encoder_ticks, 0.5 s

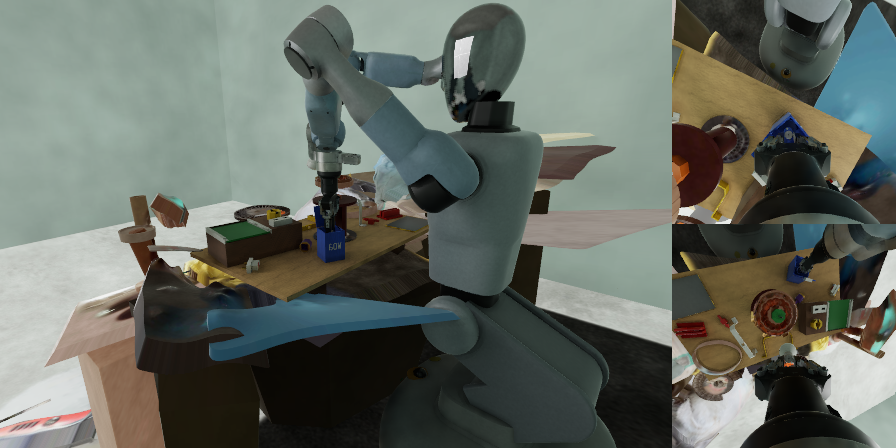R joints -102 -69 87 66 32 37 -72, 605 -67 916, 28 20 -94, 24 93 27, 22. L joints -85 -65 110 -109 -36 -11 60, 390 113 698, 0 0 -100, -42 91 0, 22. Camera -327 901 1052, 63 -72 -29, -75 -66 -1
887,1264,3043,2801,2413,2471,1234,22,1079,1310,3299,806,1642,1919,2736,22

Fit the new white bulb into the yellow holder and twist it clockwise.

887,1264,3043,2801,2413,2471,1234,0,1081,1310,3300,807,1644,1919,2735,37
